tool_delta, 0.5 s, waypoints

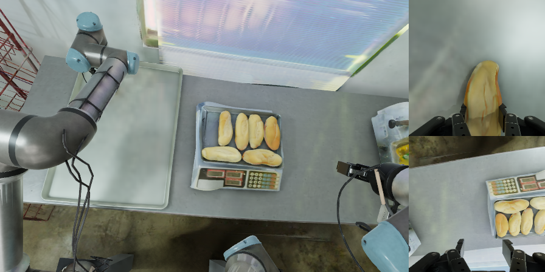R 457 554 166, 10 89 45, -98 1 19, 61. L -303 943 659, 0 100 -1, -96 0 -26, 48. Camera 972, 12 91 39, 99 -13 0

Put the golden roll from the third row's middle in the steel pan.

R500500500500500500501 L534468390501499515499
